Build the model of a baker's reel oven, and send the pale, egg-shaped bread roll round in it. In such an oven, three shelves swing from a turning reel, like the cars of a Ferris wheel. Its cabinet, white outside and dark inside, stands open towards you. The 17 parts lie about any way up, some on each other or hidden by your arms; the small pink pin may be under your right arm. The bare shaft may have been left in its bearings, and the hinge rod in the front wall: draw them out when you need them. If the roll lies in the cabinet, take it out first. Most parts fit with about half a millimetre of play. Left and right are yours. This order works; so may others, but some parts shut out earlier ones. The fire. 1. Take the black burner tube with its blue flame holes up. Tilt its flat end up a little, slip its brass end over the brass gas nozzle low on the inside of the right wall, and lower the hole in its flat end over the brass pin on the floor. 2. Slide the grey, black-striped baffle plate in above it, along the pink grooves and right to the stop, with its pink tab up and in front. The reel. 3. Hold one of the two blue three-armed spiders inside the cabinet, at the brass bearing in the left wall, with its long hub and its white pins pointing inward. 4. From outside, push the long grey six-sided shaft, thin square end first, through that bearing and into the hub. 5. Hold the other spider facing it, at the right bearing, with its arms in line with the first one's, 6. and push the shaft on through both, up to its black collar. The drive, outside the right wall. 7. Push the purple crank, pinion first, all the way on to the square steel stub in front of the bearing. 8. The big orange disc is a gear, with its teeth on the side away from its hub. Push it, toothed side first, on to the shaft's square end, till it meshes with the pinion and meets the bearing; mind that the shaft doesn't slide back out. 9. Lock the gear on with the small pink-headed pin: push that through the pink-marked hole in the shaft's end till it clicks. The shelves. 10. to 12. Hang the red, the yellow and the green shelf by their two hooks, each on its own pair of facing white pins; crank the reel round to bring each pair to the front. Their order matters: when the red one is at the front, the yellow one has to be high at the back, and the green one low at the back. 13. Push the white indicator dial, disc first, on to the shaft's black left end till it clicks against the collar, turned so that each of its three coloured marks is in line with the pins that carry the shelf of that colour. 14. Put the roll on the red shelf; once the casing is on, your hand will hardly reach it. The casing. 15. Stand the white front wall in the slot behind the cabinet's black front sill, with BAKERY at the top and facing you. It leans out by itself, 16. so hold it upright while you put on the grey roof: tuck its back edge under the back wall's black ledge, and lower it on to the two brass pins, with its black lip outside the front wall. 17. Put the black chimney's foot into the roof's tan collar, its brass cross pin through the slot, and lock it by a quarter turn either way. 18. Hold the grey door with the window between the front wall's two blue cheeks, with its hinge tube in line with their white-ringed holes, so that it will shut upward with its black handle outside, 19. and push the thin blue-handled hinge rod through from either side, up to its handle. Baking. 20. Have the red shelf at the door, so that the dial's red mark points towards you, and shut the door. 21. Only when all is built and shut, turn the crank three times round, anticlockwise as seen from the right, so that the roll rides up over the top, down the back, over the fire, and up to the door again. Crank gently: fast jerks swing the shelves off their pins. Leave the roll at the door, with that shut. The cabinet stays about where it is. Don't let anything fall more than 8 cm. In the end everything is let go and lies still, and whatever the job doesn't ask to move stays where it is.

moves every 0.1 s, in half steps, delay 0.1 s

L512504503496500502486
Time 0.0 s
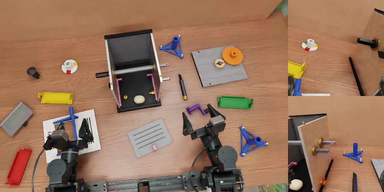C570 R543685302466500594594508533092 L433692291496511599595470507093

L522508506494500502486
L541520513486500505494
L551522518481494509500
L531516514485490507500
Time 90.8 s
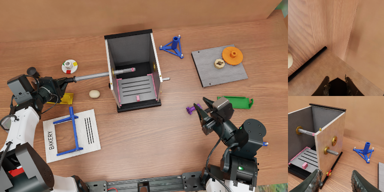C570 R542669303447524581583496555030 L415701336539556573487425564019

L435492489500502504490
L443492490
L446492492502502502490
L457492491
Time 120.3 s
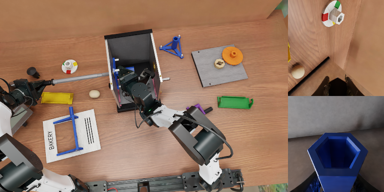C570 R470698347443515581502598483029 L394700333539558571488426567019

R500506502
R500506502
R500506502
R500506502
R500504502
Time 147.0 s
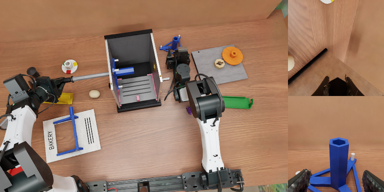C570 R534724391493508599600500507054 L413700336538557573488425565019

R500508526
R498508526
R498510524
R499510520
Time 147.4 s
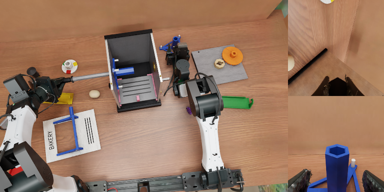C570 R534724396494507600600500506054 L413700336538557573488425565019

R499512516
R501512516
R499510516
R499510516
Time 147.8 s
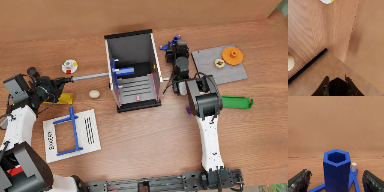C570 R534725399494507600600500506054 L413700336538557573488425565019

R499510514
R499510510
R500512504
R498512502
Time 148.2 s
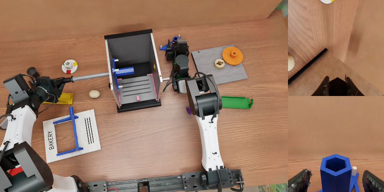C570 R534725401494507600600500506054 L413700336538557573488425565019

R498512502
R498512500
R498510500
R498512500
R498510500
R498510500
R498512500
R498512500
R498510500
R498512500
R498512500
R498512500
R498512500
R498510500
R498510500
R498504500
hold
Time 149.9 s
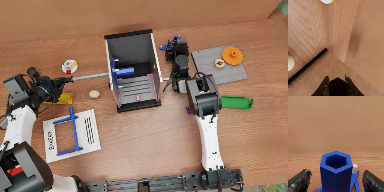C570 R534726401494508599600500506054 L413700336538557573488425565019

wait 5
R500502500500500500460
R500502500500500500460
R500504500500500500467
R500502500500500500476
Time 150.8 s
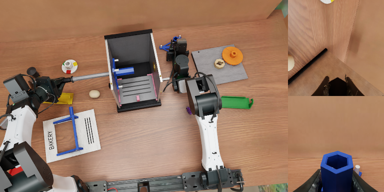C570 R534726401493508599600500507025 L413700336538557573488425565019

R500504500500500500476
R500504498500500500476
hold
hold
hold
hold
hold
hold
R500504498
hold
hold
hold
R500504498
R500504498
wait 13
R500498498
R500490498
R500470500
R500452500
R498414500500498504490
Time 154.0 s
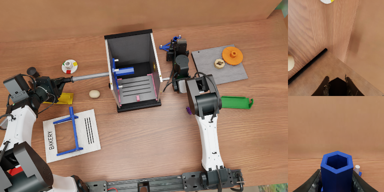C570 R534726401493508599600500507026 L413700336538557573488425565019

R496378504503496508490
R494336504511496515490
R493344508517496515490
R495358510521498512490
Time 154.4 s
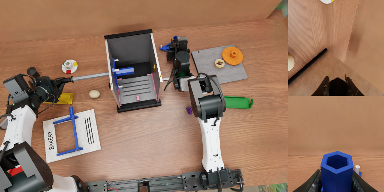C570 R533721400492516598600502508026 L413700336538557573488425565019

R496348506519496513490
R494328500515496515490
R494328500521496516490
R496338502525498514490
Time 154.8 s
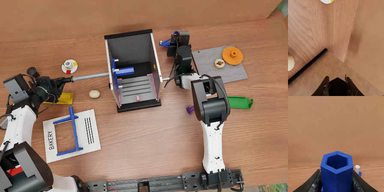C570 R533711400491516598599506509026 L413700336538557573488425565019

R496340496521498514490
R494326494515500513490
R494326494519500511490
R494332498527500510490
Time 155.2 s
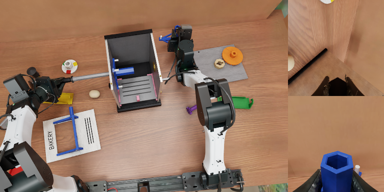C570 R533702400490517598599509509026 L413700336538557573488425565019

R492318499525504510490
R492348499522504508490
R496346500525504508490
R494356500527502508490
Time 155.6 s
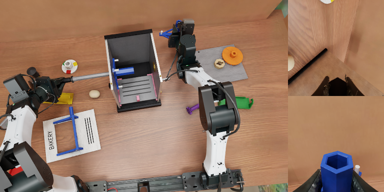C570 R533694400491516598599511508026 L413700336538557573488425565019

R488328495524510504490
R488336495522510504490
R488330495528508506490
R492344493530504506490
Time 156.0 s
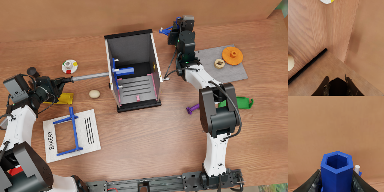C570 R532689400493517598599510505026 L413700337538557573488425565019

R495328492524512504490
R493340491520510501490
R491336489528508504490
R493346487530504506490
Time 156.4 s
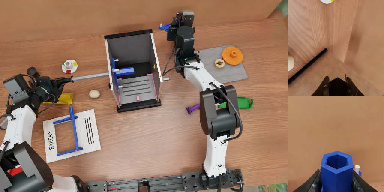C570 R532683400497518598600509502026 L413700337538557573488425565019

R488332477524510500490
R487342479522508498490
R487340481526506500490
R495350484528504502490
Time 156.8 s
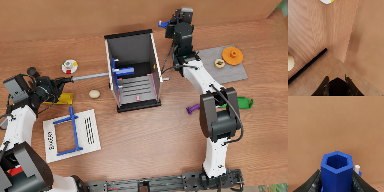C570 R530678400500518598600507499026 L413700337538557573488425565019

R492336473522510496490
R490346475520508495490
R490340475526506500490
R496350478528504502490
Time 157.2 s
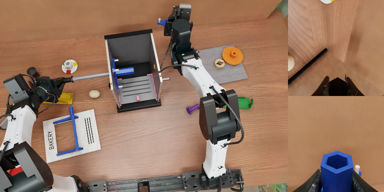C570 R529674399502519598600504497026 L413700337538557573488425565019

R481354459521504491490
R481364461519502491490
R480360466524500496490
R475346454523500492490
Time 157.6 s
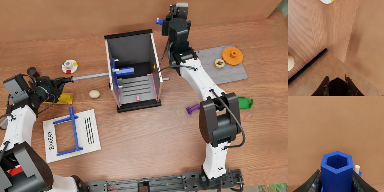C570 R526670397503519598600499497026 L413700337538557573488425565019

R483358459521502491490
R485360465524502496490
R473362452523498490490
R461374435517494481490
